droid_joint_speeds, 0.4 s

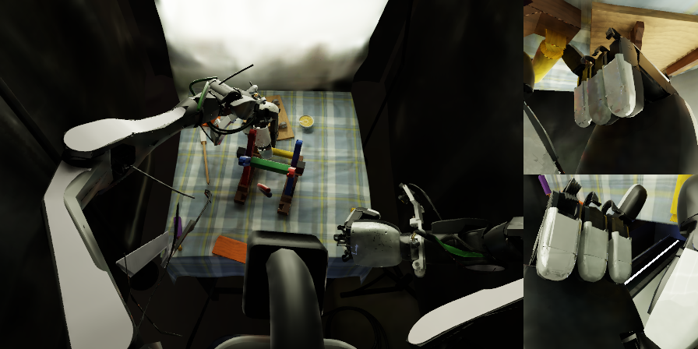R joints -77 -35 34 138 -58 70, 261 -187 65, 18 -1 -98, 7 -100 3, 31, tips 44 101 68, 46 44 73, 24 75 6, 38 73 -9, 50 73 -26. L joints 19 -90 99 -3 28 35, 488 14 23, -48 -66 -58, 87 -23 -44, 29, tips 38 -100 72, 39 -44 74, 23 -73 11, 38 -73 -4, 48 -73 -18. Camera -12 25 755, 50 1 -86, 3 -100 1

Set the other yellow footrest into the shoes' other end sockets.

[-0.03, -0.04, -0.02, 0.15, 0.02, 0.15, 0.61, 0.000, 0.000, 0.000, 0.000, 0.000, 0.000, 0.000, 0.000, 0.000, 0.000, 0.000, 0.000, 0.000, 0.000, 0.000, 0.00, 0.00, 0.00, 0.00, 0.00, 0.00, 0.63, 0.000, 0.000, 0.000, 0.000, 0.000, 0.000, 0.000, 0.000, 0.000, 0.000, 0.000, 0.000, 0.000, 0.000, 0.000]
